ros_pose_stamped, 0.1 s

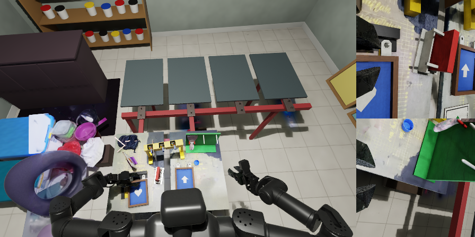R 314 -353 161, 55 17 -82, 30 -96 0, 31. L 290 296 41, 7 -63 -77, -99 -11 0, 33. Camera 66 -2 1351, 48 0 -88, -4 -100 -2
right_pose: {position: {x: 0.3139, y: -0.3530, z: 0.1614}, orientation: {x: -0.943, y: -0.142, z: -0.298, w: 0.046}}
right_gripper: {position: 0.0307}
left_pose: {position: {x: 0.2901, y: 0.2960, z: 0.0409}, orientation: {x: 0.700, y: -0.630, z: 0.251, w: 0.225}}
left_gripper: {position: 0.0329}

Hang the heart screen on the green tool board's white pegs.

right_pose: {position: {x: 0.3139, y: -0.3530, z: 0.1613}, orientation: {x: -0.943, y: -0.142, z: -0.298, w: 0.046}}
right_gripper: {position: 0.0309}
left_pose: {position: {x: 0.2903, y: 0.2932, z: 0.0251}, orientation: {x: 0.700, y: -0.629, z: 0.250, w: 0.226}}
left_gripper: {position: 0.0299}
